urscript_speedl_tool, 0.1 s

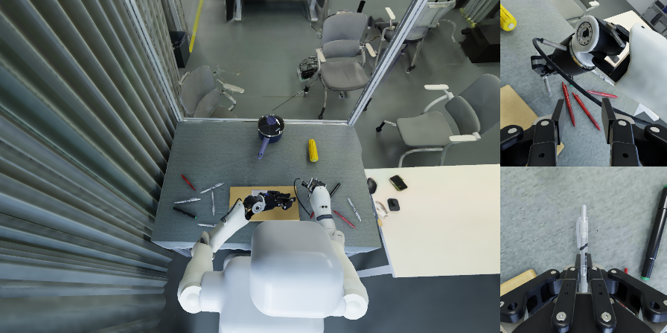R 325 1215 503, 14 93 35, 89 4 -46, 10. L 169 1022 379, 84 46 30, 52 -51 -68, 37. Camera 1259, -1 88 47, 100 2 0

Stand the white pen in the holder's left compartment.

speedl(in_tool([-0.032, -0.018, -0.114, 0.48, 0.44, -0.38]), a=5) # right
rq_move(255) # right
speedl(in_tool([0.000, 0.000, 0.000, 0.00, 0.00, 0.00]), a=5) # left
rq_move(145) # left
